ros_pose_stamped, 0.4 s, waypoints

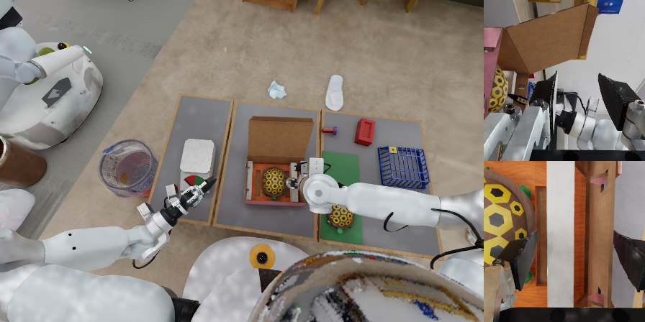R 411 -113 295, 36 3 -93, 10 -100 0, 66. L 326 203 452, 76 -65 0, 0 1 100, 37. Camera 129 67 1183, 36 6 -93, 14 -99 -1
right_pose: {position: {x: 0.4109, y: -0.1126, z: 0.2950}, orientation: {x: -0.981, y: -0.049, z: -0.186, w: 0.007}}
right_gripper: {position: 0.0656}
left_pose: {position: {x: 0.3261, y: 0.2028, z: 0.4521}, orientation: {x: 0.640, y: 0.299, z: 0.297, w: 0.643}}
left_gripper: {position: 0.0366}

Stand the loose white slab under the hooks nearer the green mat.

right_pose: {position: {x: 0.4097, y: -0.1144, z: 0.2835}, orientation: {x: -0.982, y: -0.045, z: -0.185, w: 0.006}}
right_gripper: {position: 0.0575}
left_pose: {position: {x: 0.3260, y: 0.2026, z: 0.4523}, orientation: {x: 0.640, y: 0.298, z: 0.298, w: 0.643}}
left_gripper: {position: 0.0352}
